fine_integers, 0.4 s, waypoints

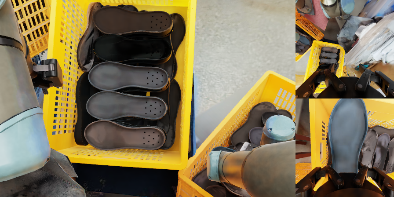R 329 -434 437, -5 -10 -99, 77 -64 3, 83. L 276 163 1034, 43 18 -88, -10 98 15, 88. Camera -107 -24 1457, 63 -5 -78, -8 -100 0
32941,-43361,43663,27763,12958,-1346,8313,27625,16286,103424,-850,26777,2355,8759

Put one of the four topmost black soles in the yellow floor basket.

32484,-42456,32929,28408,12230,-1682,6560,27625,16286,103423,-850,26777,2354,8760
